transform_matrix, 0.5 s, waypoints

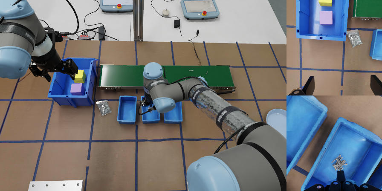R 492 -82 2, 0 0 -100, -52 85 0, 2. L 461 277 306, 1 -1 -100, 6 -100 1, 88. Camera 77 -17 915, 46 -3 -89, -1 -100 2
right matrix: -0.853 -0.523 -0.002 0.492 -0.523 0.853 0.000 -0.082 0.002 0.001 -1.000 0.002; gripper: 0.002
left matrix: 0.998 0.062 0.013 0.461 0.062 -0.998 -0.011 0.277 0.013 0.012 -1.000 0.306; gripper: 0.088

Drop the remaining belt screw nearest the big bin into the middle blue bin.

right matrix: -0.852 -0.523 0.000 0.492 -0.523 0.852 0.001 -0.082 -0.001 0.001 -1.000 -0.028; gripper: 0.021
